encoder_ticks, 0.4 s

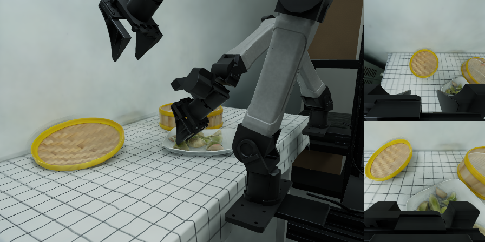R joints 65 131 98 -28 44 53, 303 119 40, 78 1 -63, 1 -100 -1, 42. L joints 0 74 84 -51 1 0, 333 303 290, 75 -2 -66, -1 -100 2, 72. Camera -154 813 303, 54 -81 -24, -83 -55 -1
2785,3538,3161,1727,2552,2651,42,2047,2893,3004,1465,2060,2046,72

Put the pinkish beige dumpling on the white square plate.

2721,3458,3243,1530,2612,2773,50,2047,2893,3004,1465,2060,2046,73
